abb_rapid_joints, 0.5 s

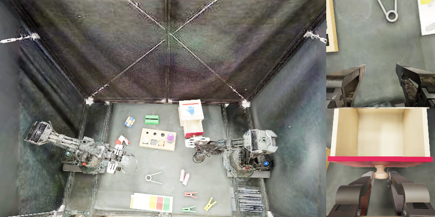R joints -7 0 46 -44 44 -70, 138 -188 55, 49 6 -87, 12 -99 -1, 22. L joints -12 -36 51 1 54 -2, -50 240 150, -6 -33 -94, -98 21 -1, 53. Camera -231 -4 1239, 44 2 -90, 3 -100 -1
T_ROB_R: MoveAbsJ [-6.8,0.3,46.3,-44.1,43.5,-70.4], vmax, fine, tool0;
T_ROB_R: g_MoveTo 22.2;
T_ROB_L: MoveAbsJ [-12.5,-35.7,51.1,0.7,54.2,-1.7], vmax, fine, tool0;
T_ROB_L: g_MoveTo 53.0;

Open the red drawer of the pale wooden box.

T_ROB_R: MoveAbsJ [-5.9,-0.4,47.1,-44.3,43.7,-69.6], vmax, fine, tool0;
T_ROB_R: g_MoveTo 0.0;
